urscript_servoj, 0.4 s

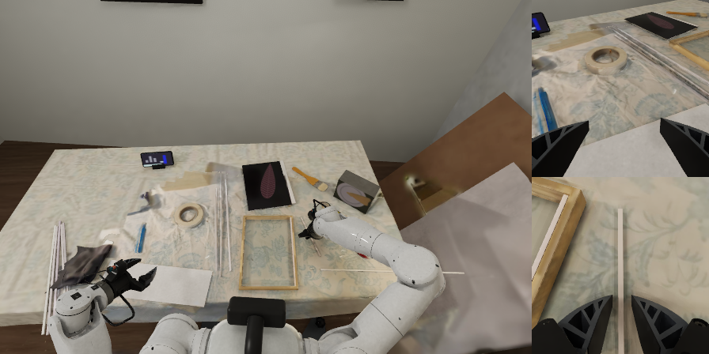R joints 31 -46 -49 -100 131 39 -22, 485 -186 12, 32 14 -94, 39 -92 0, 20. L joints 129 -64 -166 -127 -15 49 -81, 260 422 124, 77 -29 -57, -36 -93 0, 80. Camera -88 -28 1056, 65 4 -76, 7 -100 0
servoj([0.5349, -0.7974, -0.8611, -1.7486, 2.2930, 0.6746, -0.3781]) # right
rq_move(192) # right
servoj([2.2537, -1.1113, -2.9036, -2.2242, -0.2637, 0.8499, -1.4183]) # left
rq_move(0) # left

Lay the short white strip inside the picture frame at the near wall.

servoj([0.5307, -0.8007, -0.8618, -1.7479, 2.2912, 0.6753, -0.3781]) # right
rq_move(255) # right
